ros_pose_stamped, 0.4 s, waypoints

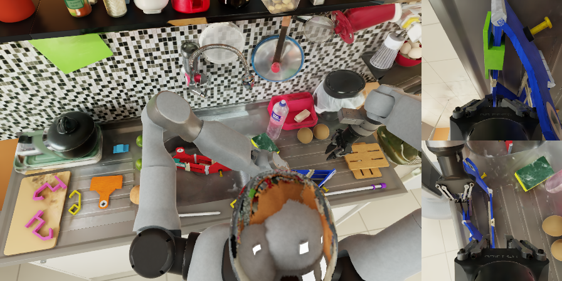R 428 -283 280, -1 18 -98, 100 5 0, 25. L 335 -240 160, 8 -70 -71, 99 11 0, 6. Camera -108 80 1127, 54 7 -84, 12 -99 0
right_pose: {position: {x: 0.4280, y: -0.2832, z: 0.2803}, orientation: {x: -0.685, y: -0.723, z: -0.063, w: 0.065}}
right_gripper: {position: 0.0249}
left_pose: {position: {x: 0.3353, y: -0.2401, z: 0.1603}, orientation: {x: 0.616, y: 0.690, z: -0.250, w: 0.284}}
left_gripper: {position: 0.0060}

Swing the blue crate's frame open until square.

right_pose: {position: {x: 0.4185, y: -0.2447, z: 0.2088}, orientation: {x: -0.658, y: -0.741, z: -0.088, w: 0.096}}
right_gripper: {position: 0.0195}
left_pose: {position: {x: 0.3355, y: -0.2401, z: 0.1611}, orientation: {x: 0.613, y: 0.692, z: -0.252, w: 0.285}}
left_gripper: {position: 0.0000}
